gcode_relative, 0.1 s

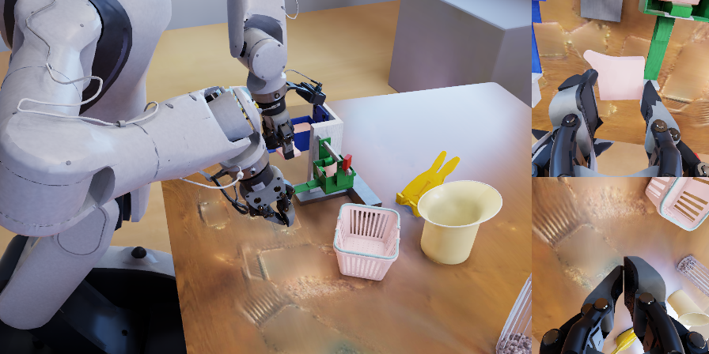R 340 -253 192, 40 11 -91, 87 27 42, 0. L 357 0 181, 23 10 -97, 44 -90 1, 38. Camera 282 -989 822, 3 81 -59, 100 -3 0

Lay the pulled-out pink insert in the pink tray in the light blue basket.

T1 G91 G1 X-3.2 Y5.6 Z-3.4 A0.1 B0.3 C0.3 S0.0
T2 G91 G1 X0.1 Y5.2 Z3.1 A0.3 B-0.3 C0.4 S26.3
